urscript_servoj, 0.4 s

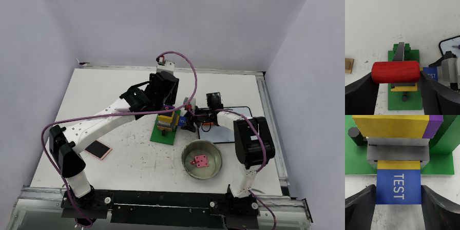R joints 12 106 59 -5 -53 -48, 368 -97 62, 17 87 -47, 98 -18 3, 55. L joints -50 102 101 -36 -34 -19, 378 -7 279, 86 -14 -49, -19 -98 -5, 52. Camera -152 -48 935, 54 1 -84, 3 -100 1
servoj([0.2111, 1.8583, 1.0256, -0.0810, -0.9294, -0.8417]) # right
rq_move(100) # right
servoj([-0.8686, 1.7834, 1.7633, -0.6260, -0.5937, -0.3366]) # left
rq_move(109) # left

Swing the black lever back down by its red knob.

rq_move(213) # right
servoj([-0.9384, 1.6692, 1.5380, -0.6755, -0.6078, -0.4749]) # left
rq_move(224) # left
